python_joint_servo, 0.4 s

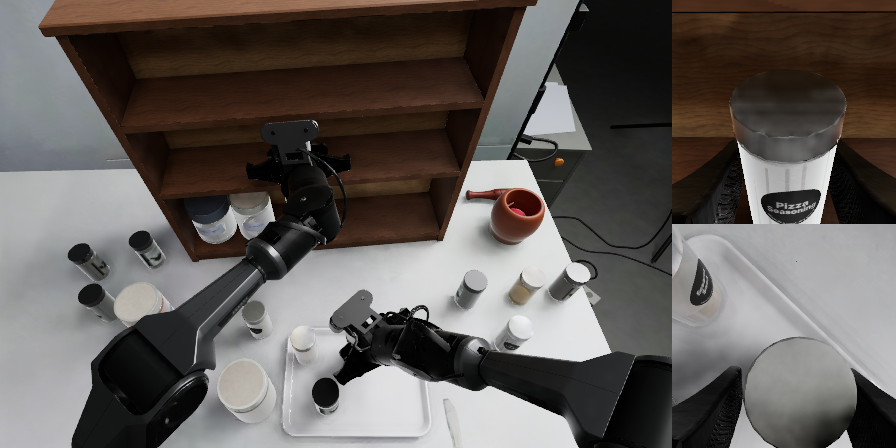R joints 54 96 -43 -14 14 20, 255 -46 68, 37 30 -88, 63 -78 0, 52. L joints -37 120 -110 71 50 -81, 528 39 295, 96 4 -27, 4 -100 0, 43. Camera 9 -3 778, 58 -2 -81, -6 -100 -2
right.servo_j([0.940, 1.676, -0.755, -0.251, 0.246, 0.349])
right.gripper.move(0.052)
left.servo_j([-0.649, 2.086, -1.917, 1.236, 0.873, -1.420])
left.gripper.move(0.043)

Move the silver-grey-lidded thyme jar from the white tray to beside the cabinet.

right.servo_j([0.936, 1.678, -0.763, -0.254, 0.242, 0.350])
right.gripper.move(0.000)
left.servo_j([-0.647, 2.101, -1.916, 1.230, 0.846, -1.418])
left.gripper.move(0.064)
